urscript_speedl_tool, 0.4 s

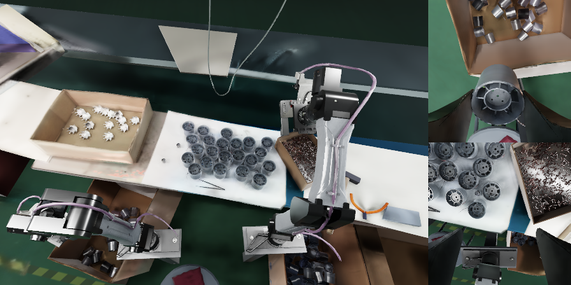R 273 614 416, -2 87 49, 100 -1 6, 87. L -544 953 167, -34 92 20, 47 -2 88, 55. Camera 927, 1 86 51, 100 -2 0

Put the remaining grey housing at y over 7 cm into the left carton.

speedl(in_tool([0.000, 0.000, 0.000, 0.00, 0.00, 0.00]), a=5) # right
rq_move(0) # right
speedl(in_tool([0.013, -0.040, 0.031, 0.09, -0.02, -0.19]), a=5) # left
rq_move(100) # left
